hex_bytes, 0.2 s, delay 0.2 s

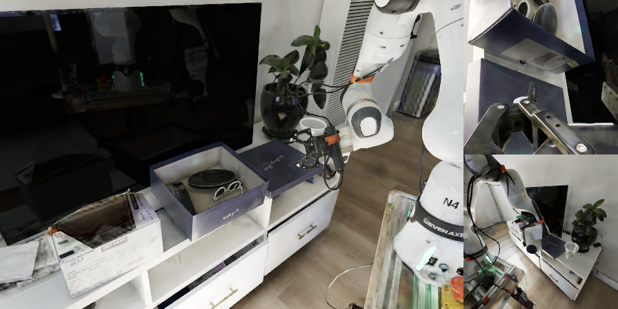R 226 567 930, -91 39 12, -29 -82 49, 69. Camera 918, 2 53 85, 100 -5 0

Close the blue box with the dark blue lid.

7746E277073783671333C
